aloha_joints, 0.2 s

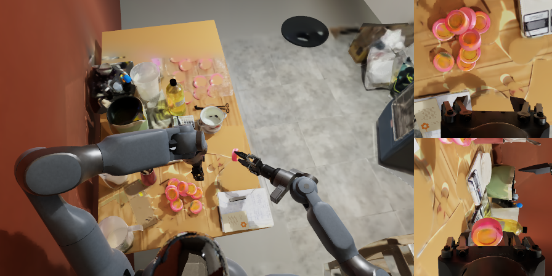R joints -44 26 2 108 -33 29 -11, 514 -124 135, 55 79 -28, 10 27 96, 53. L joints 97 71 -74 -107 89 -40 -32, 424 13 177, 12 -18 -98, 99 4 12, 72. Camera 16 -27 1146, 49 3 -87, 7 -100 1
[1.692, 1.239, -1.287, -1.863, 1.553, -0.694, -0.565, 0.70, -0.765, 0.458, 0.042, 1.885, -0.578, 0.499, -0.190, 0.51]

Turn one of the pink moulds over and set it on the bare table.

[1.613, 1.217, -1.258, -2.130, 1.320, -0.808, -0.163, 0.70, -0.511, 0.527, -0.050, 1.872, -0.581, 0.538, -0.559, 0.41]
